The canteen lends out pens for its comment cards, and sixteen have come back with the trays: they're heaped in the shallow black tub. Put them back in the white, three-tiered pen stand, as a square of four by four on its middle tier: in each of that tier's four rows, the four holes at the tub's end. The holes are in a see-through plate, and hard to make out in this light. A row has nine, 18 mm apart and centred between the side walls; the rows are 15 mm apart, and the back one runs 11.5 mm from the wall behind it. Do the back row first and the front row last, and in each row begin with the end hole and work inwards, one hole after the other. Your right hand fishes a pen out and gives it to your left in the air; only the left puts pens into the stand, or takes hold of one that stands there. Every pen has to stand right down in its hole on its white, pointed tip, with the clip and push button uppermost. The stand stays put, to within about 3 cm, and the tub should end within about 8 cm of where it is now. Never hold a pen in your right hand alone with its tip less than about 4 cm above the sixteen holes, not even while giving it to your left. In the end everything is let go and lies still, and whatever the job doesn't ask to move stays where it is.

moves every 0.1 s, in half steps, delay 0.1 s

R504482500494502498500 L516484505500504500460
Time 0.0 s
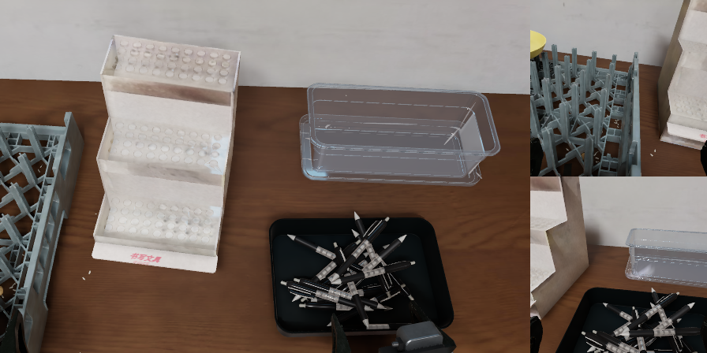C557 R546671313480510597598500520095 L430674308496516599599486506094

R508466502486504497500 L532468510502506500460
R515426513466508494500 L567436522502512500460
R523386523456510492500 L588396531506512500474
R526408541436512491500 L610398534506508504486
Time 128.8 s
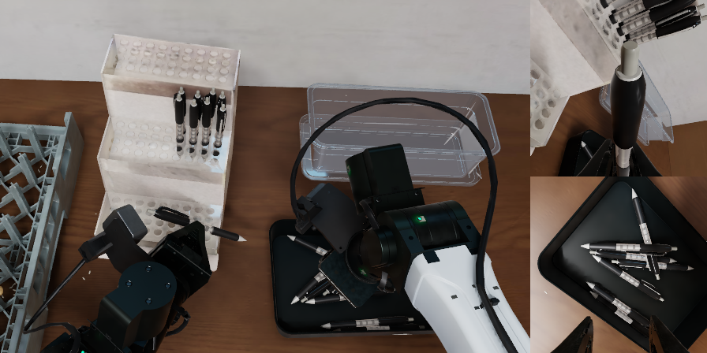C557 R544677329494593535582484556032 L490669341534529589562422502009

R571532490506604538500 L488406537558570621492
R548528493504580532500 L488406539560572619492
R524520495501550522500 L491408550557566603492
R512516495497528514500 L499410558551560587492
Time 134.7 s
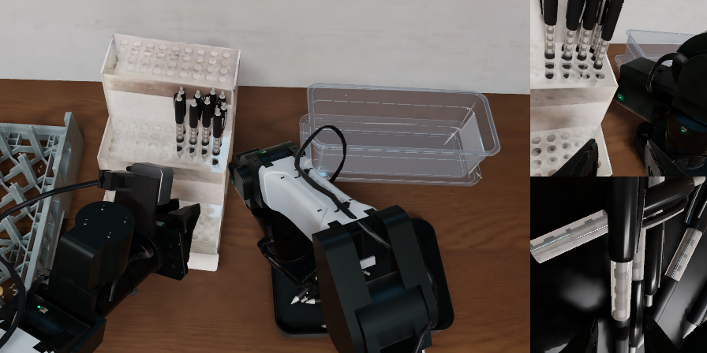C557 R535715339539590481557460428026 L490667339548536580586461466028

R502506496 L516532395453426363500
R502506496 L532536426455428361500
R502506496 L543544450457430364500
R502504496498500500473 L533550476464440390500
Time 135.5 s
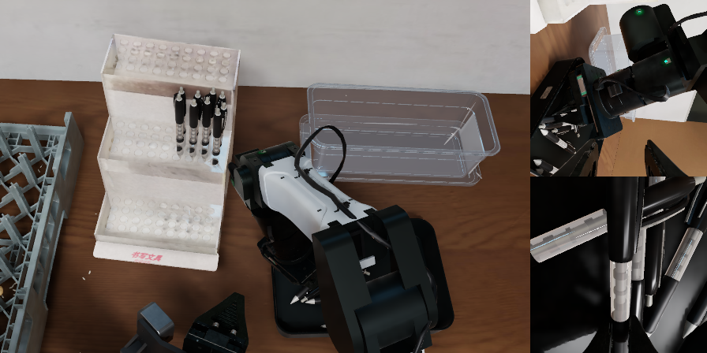C557 R535715339539590481557460428009 L505680317532520593506402519028

R496476506506500502491 L500478506501492486500
R493460510510500505491 L506478504503496490500
R491446514512500505491 L508480504502498492500
R491448514514500505491 L506484502
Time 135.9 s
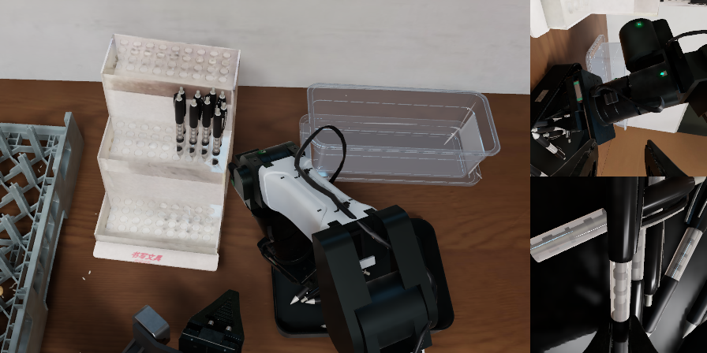C557 R535715338540589480557459429009 L504678318530519594501402520028

R489450519516500507491 L504490500
R489452521516500507491 L502492500
R489454519516500507491 L502494500
R489454519516500507491 L500494500
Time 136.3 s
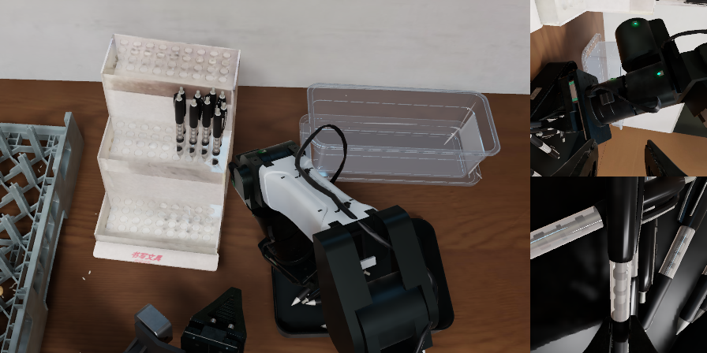C557 R535714338540589479557458429009 L505678318530518594500402519028

R489454519516500507491 L500496500
R491460518514500505491 L500496500
R493474514510500503491
R496492506
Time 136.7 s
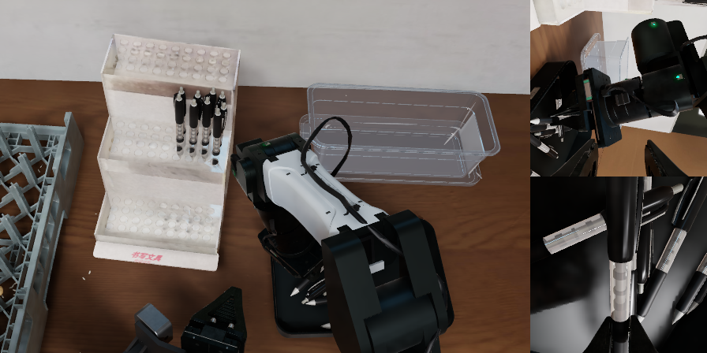C557 R534709340537592485558464427009 L505677318530518594499402519028

hold
hold
hold
hold
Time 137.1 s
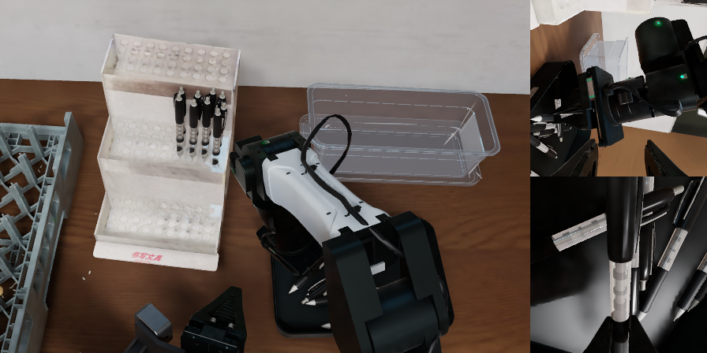C557 R534709340537592486558465427009 L505677318530518594499402519028

hold
R496484502500498500491
R490468503
R480448505496478508491
R474436505491458514491
R472438495481422523491
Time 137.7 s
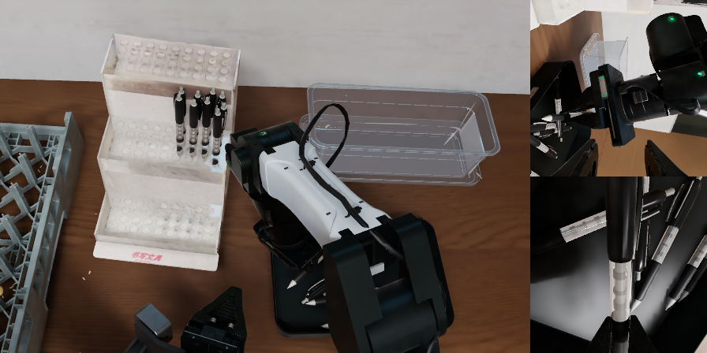C557 R532702341537592486564464432009 L505677318530518594499402519028

R473442489472394531491
R475450481466372532491
R477462475460360532491
R478472467460352528491
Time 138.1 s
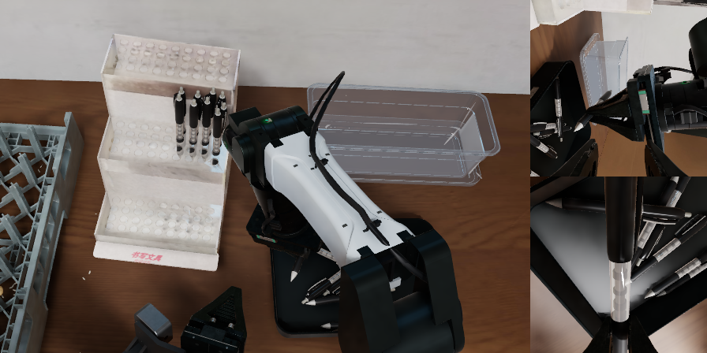C557 R528692341529596494591470471009 L505677318530518594499402519028

R476478465462348528491
R474478463467346526491
R472476466470344528491
R468476468475344527491
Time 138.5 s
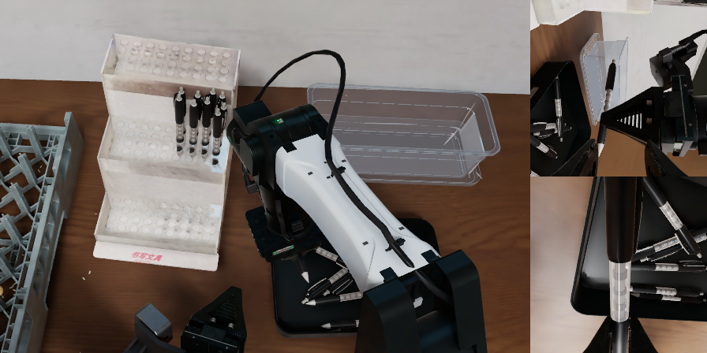C557 R525686337520598496589484542009 L505677318530518594499402519028

R466480468479342525491
R464484468483346523491
R464484468487350523491
R469490472489378519491
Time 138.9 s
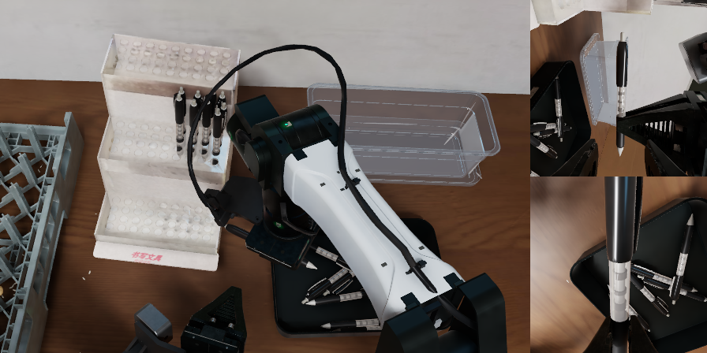C557 R521680334509600501529497596009 L505677318530518594499402519028

R475496477491402516491
R483506481491438510491
R487512483492462508491
R491514485492480506491
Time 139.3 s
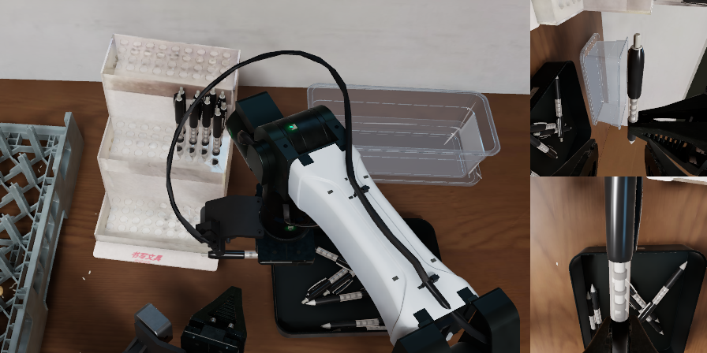C557 R518677333504600502493499600009 L505677318530518594499402519028

R493514486492488506491
R493514486492492506491
R493514486492494506491
R495512490494496504491
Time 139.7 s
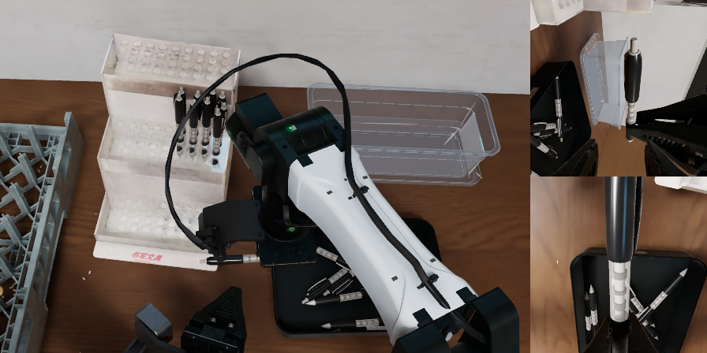C557 R518678332503600500488501599009 L505677318530518594499402519028

R496508494
R498504498
hold
hold
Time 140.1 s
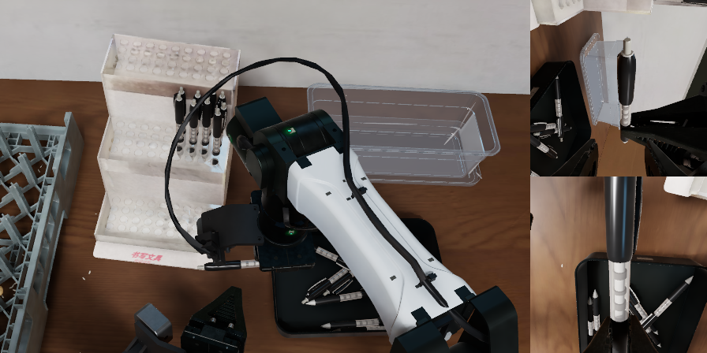C557 R517679331501600498487502599009 L505677318530518594499402519028

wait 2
L512502529
L525502555500498498500
L521508547
L511520523
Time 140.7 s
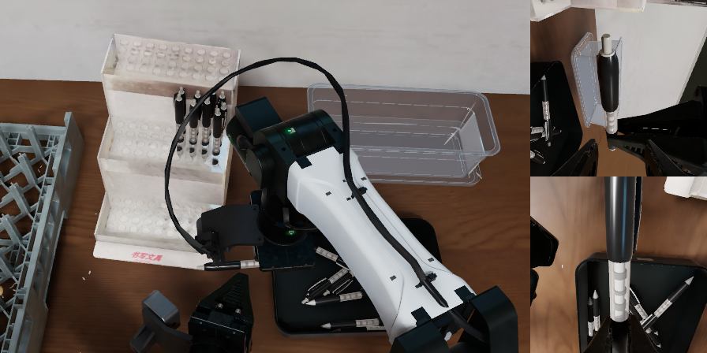C557 R517679331501600498487502599009 L508675324529516594497402518028

L504520506
L502518504
L502518504
L500518504
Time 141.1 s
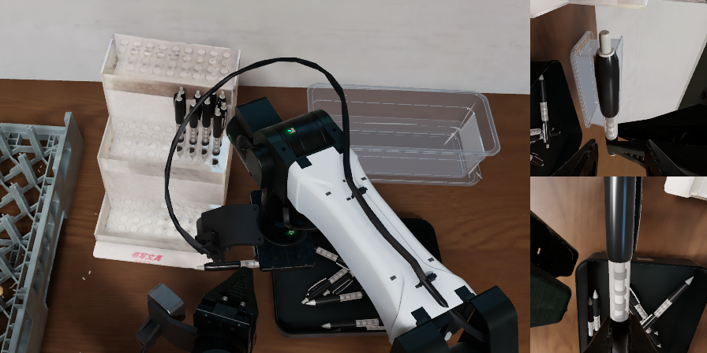C557 R517679331501600498487502599009 L508676324530517594497402518028

L500514504
L500506502
L503504512
L507504524
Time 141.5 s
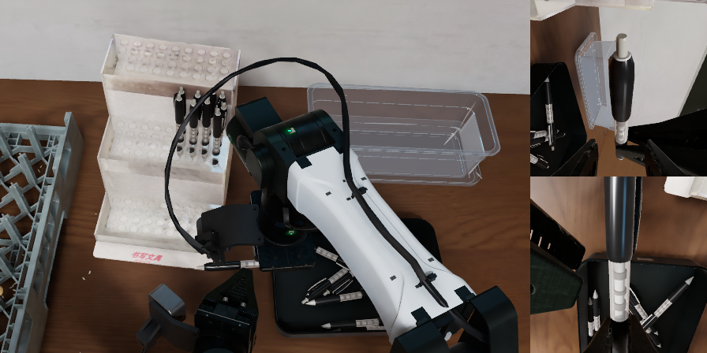C557 R517679331501600498487502599009 L508677325529518594498402519028

L508506528
L511506525
L509504515
L506502506
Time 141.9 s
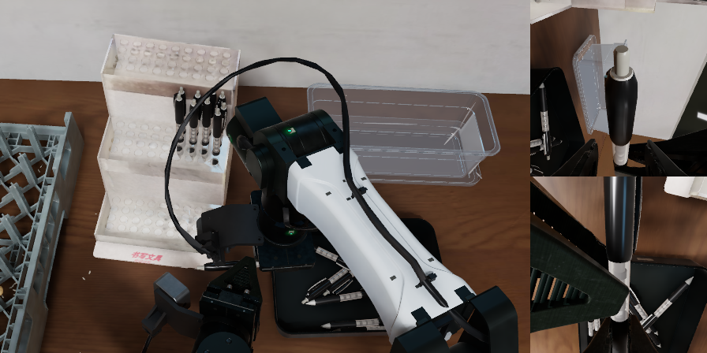C557 R517679331501600498487502599009 L509678329529518594498402519028

hold
hold
L500502500500500500473
L500500500500500500473
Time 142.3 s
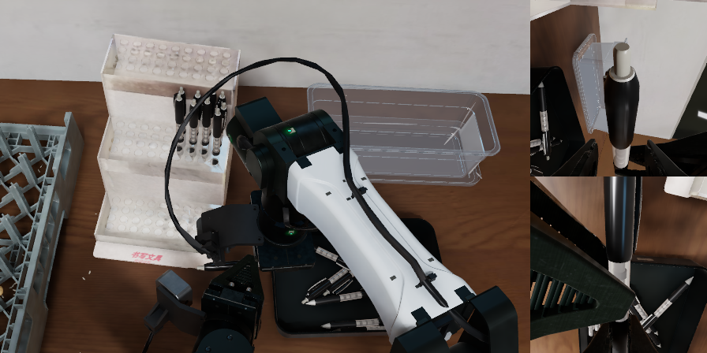C557 R517679331501600498487502599009 L510679330529518594499402519009

L500500500500500498491
L498498500500500498492
L498498500500500498492
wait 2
R500502498500500500515
R500500500500500500515
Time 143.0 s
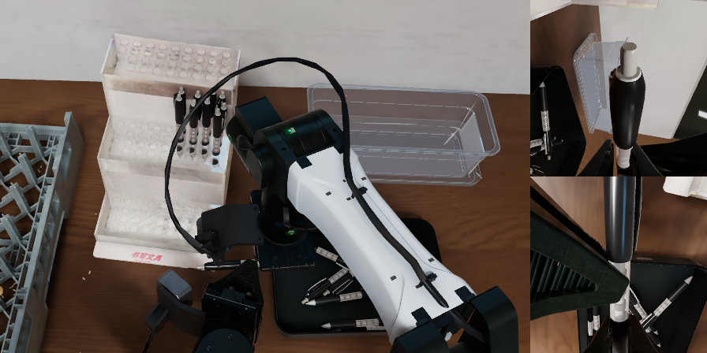C557 R517679331501600498487502599010 L510679330530518594498402519009

R500502498500500500512
hold
hold
hold
R500488496504500502500
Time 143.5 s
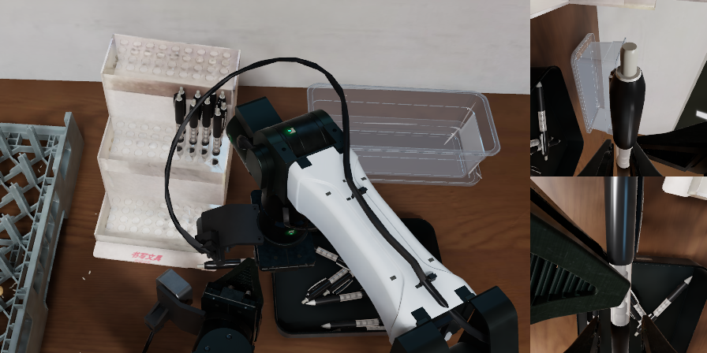C557 R517679331501600498487502599023 L510678330530517594498402519009

R500474496508500504500
R512456495516514509500 L488502493
R524440493523528513500 L478502491
R550450493527562517510 L454490496503506516492
